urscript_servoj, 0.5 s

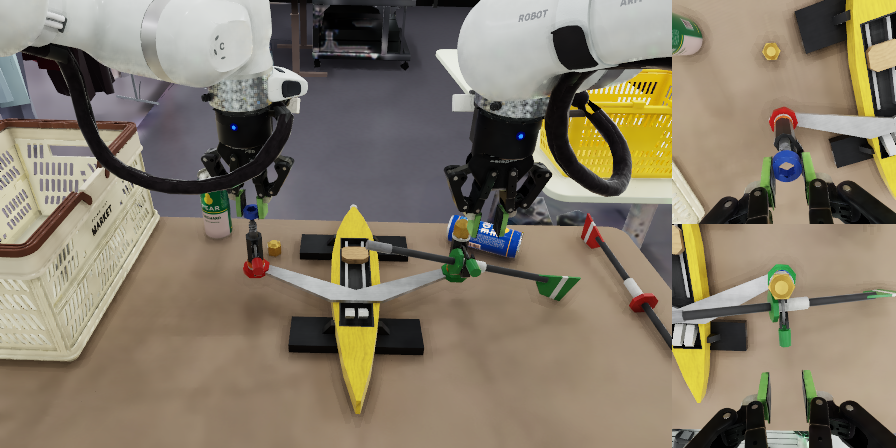R joints 10 -5 11 -118 1 114 17, 490 -208 195, -1 0 -100, 10 -100 0, 33. L joints -23 14 -3 -98 1 113 -15, 570 128 165, 0 0 -100, -18 -98 0, 27. Camera -93 -8 585, 83 1 -56, 2 -100 2
servoj([0.1755, -0.0901, 0.1992, -2.0666, 0.0228, 1.9867, 0.2880]) # right
rq_move(160) # right
servoj([-0.4087, 0.2468, -0.0482, -1.7059, 0.0132, 1.9743, -0.2569]) # left
rq_move(176) # left

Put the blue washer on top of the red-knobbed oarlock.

rq_move(161) # right
servoj([-0.4205, 0.2372, -0.0352, -1.7584, 0.0217, 2.0237, -0.4761]) # left
rq_move(255) # left
